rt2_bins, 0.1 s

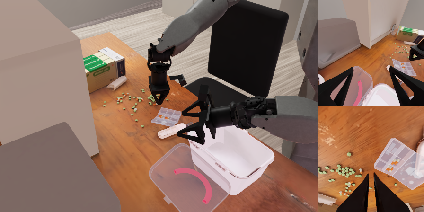R 587 1 41, 0 1 -100, -41 91 2, 12. L 448 257 175, 93 3 -37, 2 -100 -1, 90. Camera 349 942 778, 19 -76 -62, -97 -24 0

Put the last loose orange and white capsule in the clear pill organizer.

0 129 124 125 127 129 135 219 128 128 128 128 128 128 2
